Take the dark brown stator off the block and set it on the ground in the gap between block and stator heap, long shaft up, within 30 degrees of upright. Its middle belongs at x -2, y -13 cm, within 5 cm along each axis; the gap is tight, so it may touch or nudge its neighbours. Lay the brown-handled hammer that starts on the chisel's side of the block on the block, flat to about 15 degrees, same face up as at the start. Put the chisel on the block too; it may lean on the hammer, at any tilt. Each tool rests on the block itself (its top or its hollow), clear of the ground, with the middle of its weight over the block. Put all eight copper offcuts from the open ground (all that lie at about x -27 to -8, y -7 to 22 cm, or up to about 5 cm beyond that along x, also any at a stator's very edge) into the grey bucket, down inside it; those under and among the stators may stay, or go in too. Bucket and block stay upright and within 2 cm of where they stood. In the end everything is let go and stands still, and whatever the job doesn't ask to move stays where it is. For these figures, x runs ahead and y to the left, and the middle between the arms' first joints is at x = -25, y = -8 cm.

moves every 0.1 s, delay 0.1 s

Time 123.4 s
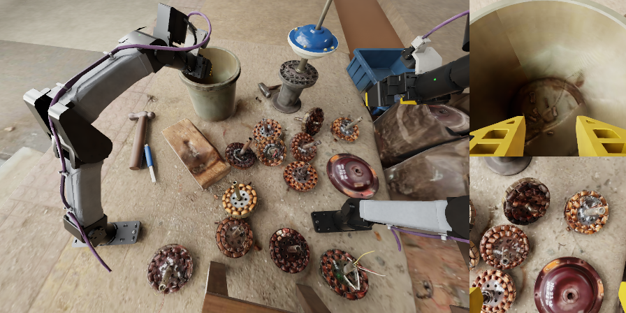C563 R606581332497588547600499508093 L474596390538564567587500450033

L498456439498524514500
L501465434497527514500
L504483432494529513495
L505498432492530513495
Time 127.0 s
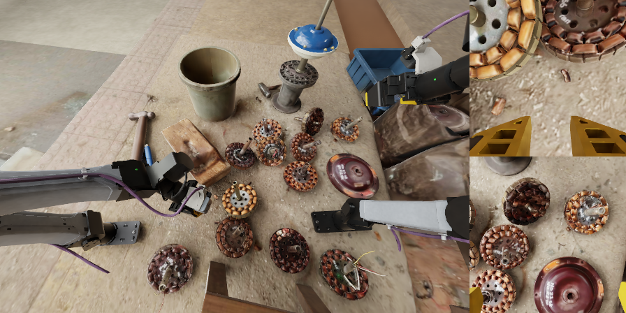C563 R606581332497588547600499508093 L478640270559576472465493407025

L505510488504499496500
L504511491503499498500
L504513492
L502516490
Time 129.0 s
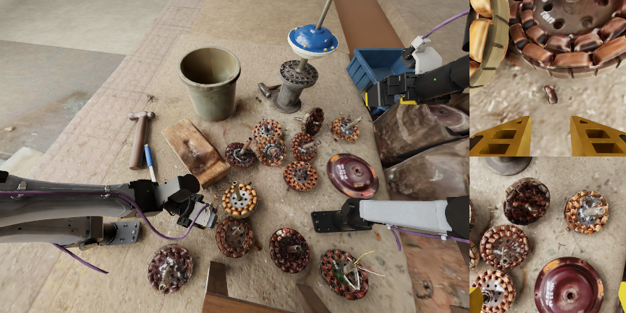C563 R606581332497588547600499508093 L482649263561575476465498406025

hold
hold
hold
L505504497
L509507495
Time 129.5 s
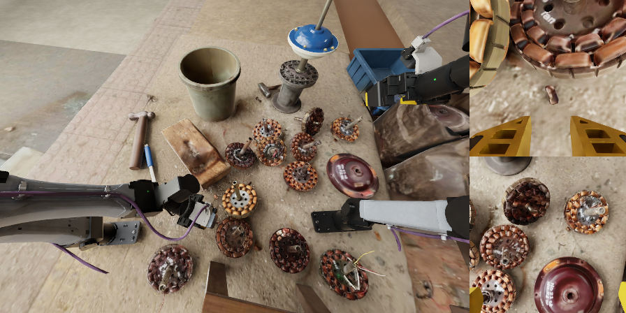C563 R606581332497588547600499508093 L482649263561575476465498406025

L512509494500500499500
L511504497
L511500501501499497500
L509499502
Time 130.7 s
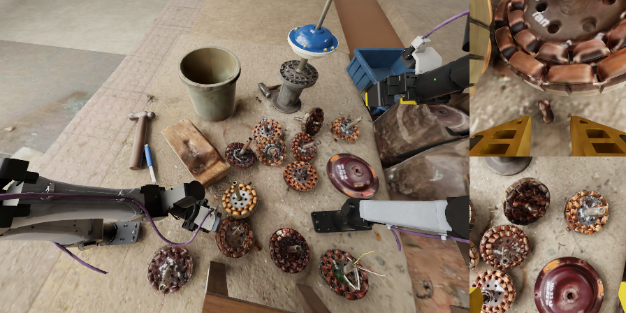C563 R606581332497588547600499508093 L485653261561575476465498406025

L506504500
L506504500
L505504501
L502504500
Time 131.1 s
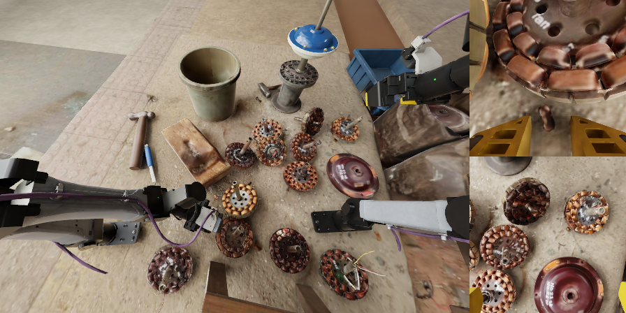C563 R606581332497588547600499508093 L487654261562574476465499406025

L500504500
L499504500500500503500
L499504500500500503500
L499504500500500503500
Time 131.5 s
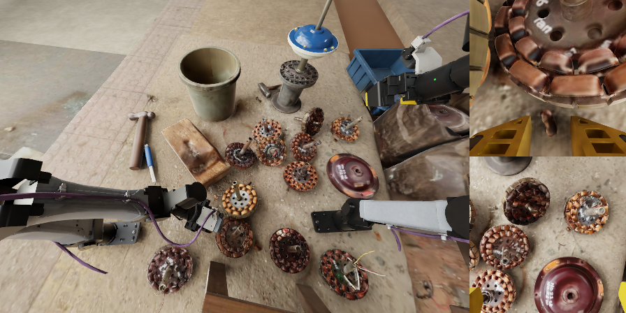C563 R606581332497588547600499508093 L488654261563574476465499406025

L498504500500500503500
L496504500500500503500
L496504499500500503500
L496504499
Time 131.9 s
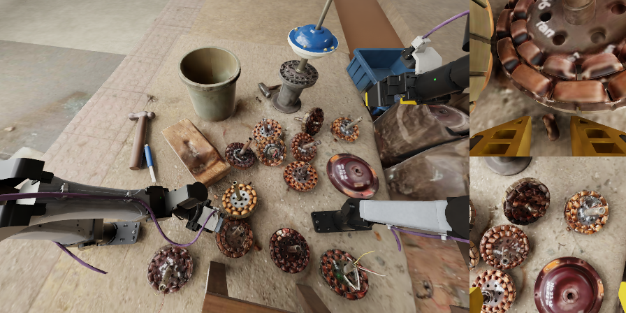C563 R606581332497588547600499508093 L488654261563574476465499406025

L496504499500500503476
L496504499500500503476
L496504500500500502492
L496504500
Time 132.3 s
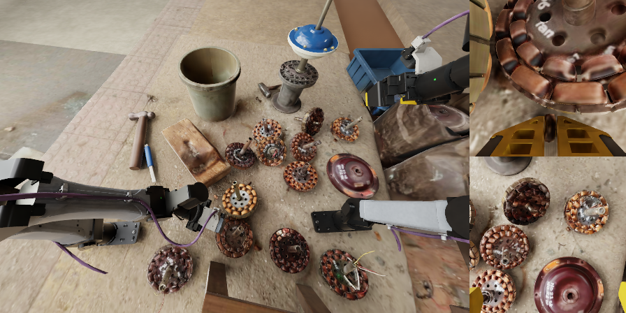C563 R606581332497588547600499508093 L488654261562575476465499406005

L496503500
L496503500
L486491505
L475478510
L464461520503498503496
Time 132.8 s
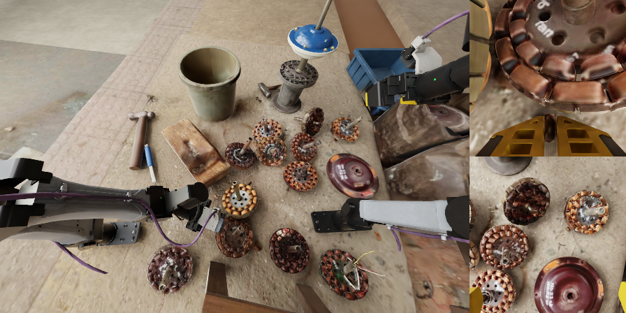C563 R606581332497588547600499508093 L487654261561576476465498406005

L461446530506497501496
L467439538510497500496
L473439545514496502496
L482442552518495504496
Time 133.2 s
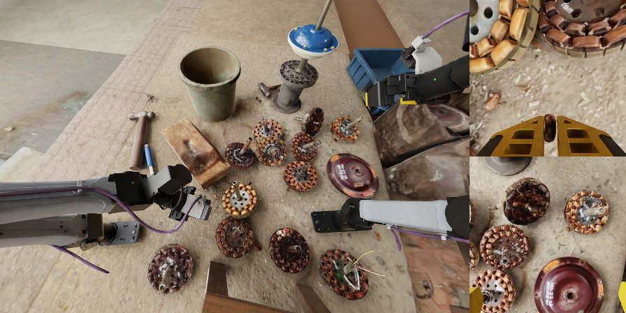C563 R606581332497588547600499508093 L476640271559579484471502404005

L485445556521494505496
L489448559523492505496
L491449562525491505496
L496449565526489504496
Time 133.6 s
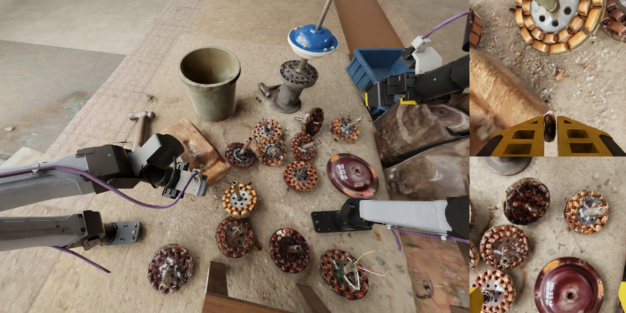C563 R606581332497588547600499508093 L474625288554584504479518404005

L499451569527488504496
L501454572526486503496
L501453574525485502496
L502449575524484499496
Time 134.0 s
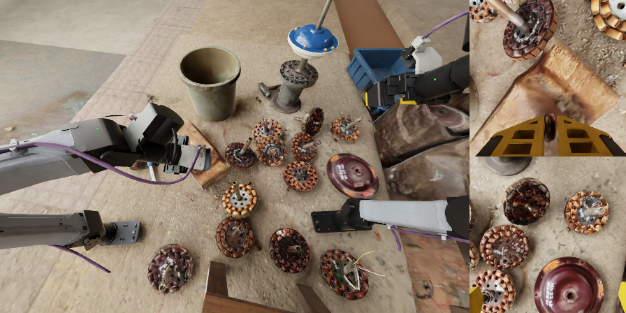C563 R606581332497588547600499508093 L474614305548584526487536408005

L504445576523483497496
L504443575521482494496
L505442575519481492496
L505441574516480488496
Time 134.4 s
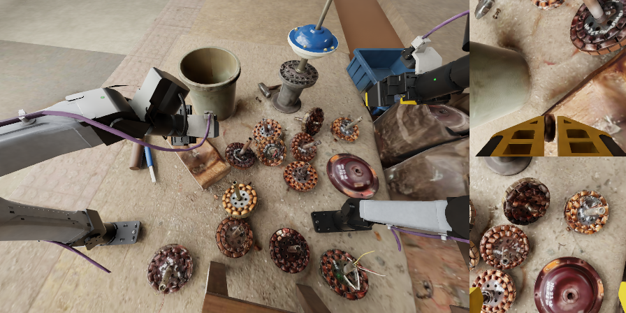C563 R606581332497588547600499508093 L477601328540577550502554416005

L505440573514479485496
L505442570511478482496
L504444566508478481496
L502452558506480480496
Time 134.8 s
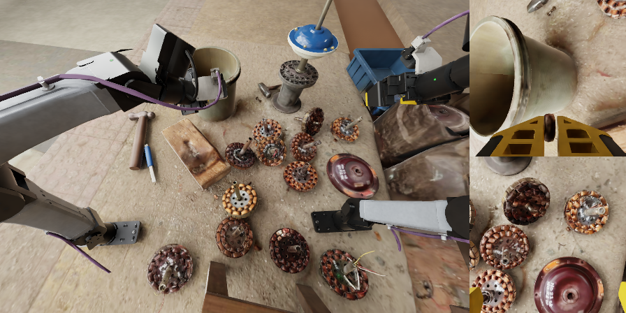C563 R606581332497588547600499508093 L481587349535567565522562424005

L499458552504482480496
L497465547503483480496
L497467548502483479496
L494476547500483477496
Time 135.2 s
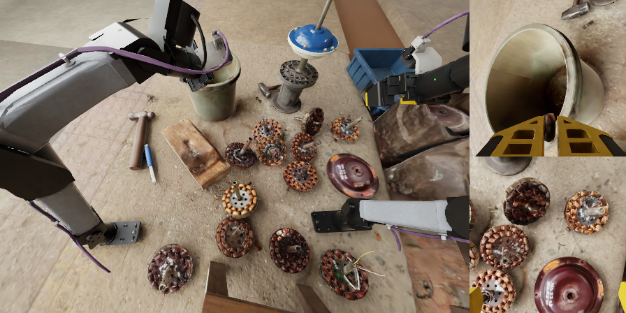C563 R606581332497588547600499508093 L483579365533561572543558431005

L491485547497483475496
L487501541493483474496
L487511536491485473496
L488518530489487472496
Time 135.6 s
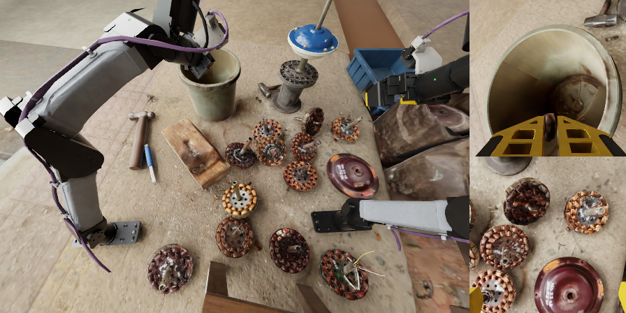C563 R606581332497588547600499508093 L480580378529560574564545438005

L491517527490488472496
L497509523494492477496
L500506523497493478496
L502502523499494479496
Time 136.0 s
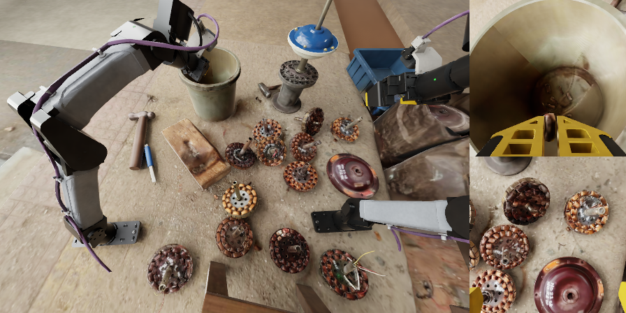C563 R606581332497588547600499508093 L475591382530567568578525442005

L501500523500494480496
L500498524501494482496
L500495521502496485496
L501493520503497486496
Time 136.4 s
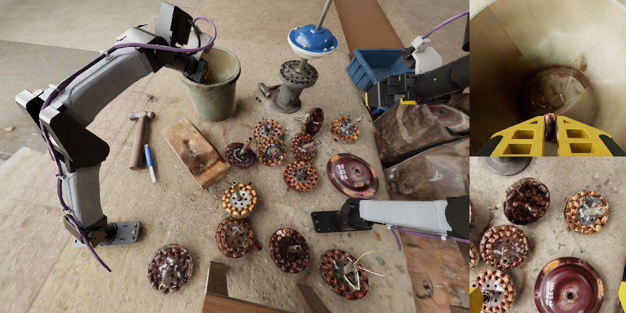C563 R606581332497588547600499508093 L474596385532568566584513447005

L502492519503497487496
L501491519504497487496
L501491519504497487496
L500488519504497487496
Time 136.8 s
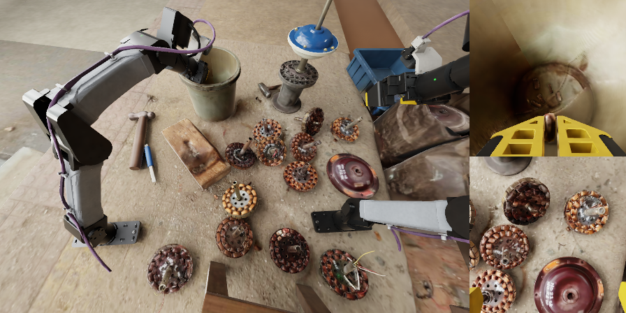C563 R606581332497588547600499508093 L473599386533569564586507449005

L500488519505498488496
L501488517505499490496
L502485516506499491496
L503483515507500491522
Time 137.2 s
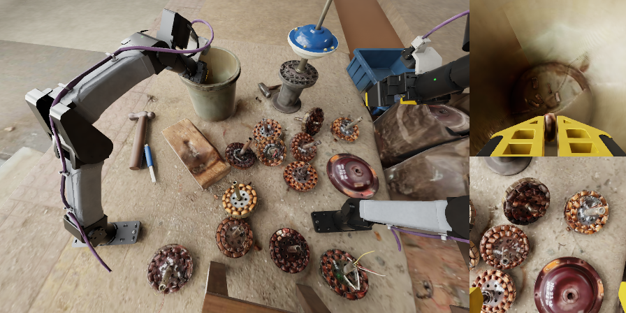C563 R606581332497588547600499508093 L473601388533570563587503451005

L503481515507500491522
L503481515508500492517
L502482514507500493500
L502484511507500494500
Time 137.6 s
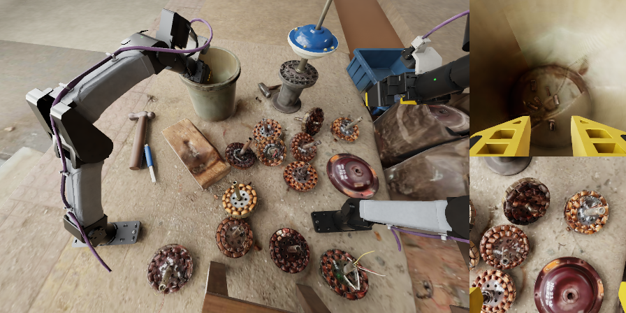C563 R606581332497588547600499508093 L473600389535568564588500452026

L503487508505500496500
L503490505504500497500
L502494502
L501496501
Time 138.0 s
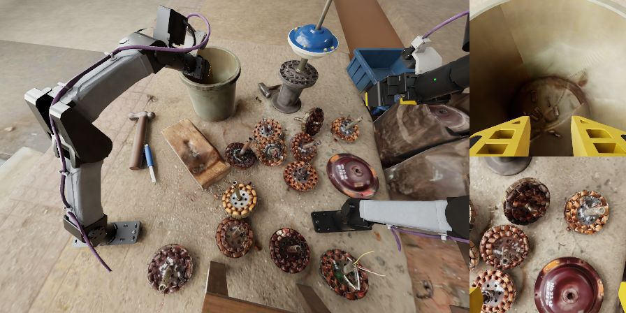C563 R606581332497588547600499508093 L473597391538564567588498452026

hold
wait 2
L500488486500504505500
L499476474501507509500
L499460457501511514500
